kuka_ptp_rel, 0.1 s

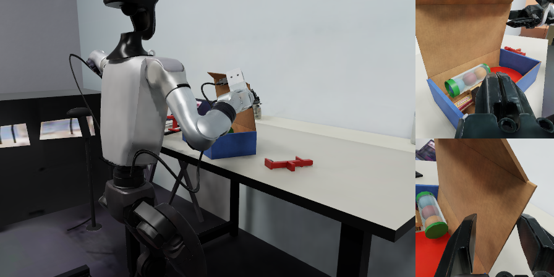R joints -9 -42 -4 -33 27 23 22, 317 -113 185, 79 61 -7, 59 -73 36, 37. L joints -44 103 -91 -8 -97 -56 -57, 236 171 169, 46 -88 -5, -89 -46 1, 0. Camera -491 -902 317, 62 75 -23, 77 -64 0

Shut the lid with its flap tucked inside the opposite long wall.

R: PTP_REL {A1 1.56, A2 -0.96, A3 0.28, A4 0.19, A5 -2.98, A6 -3.94, A7 1.32}
R: GRIP(31.4)
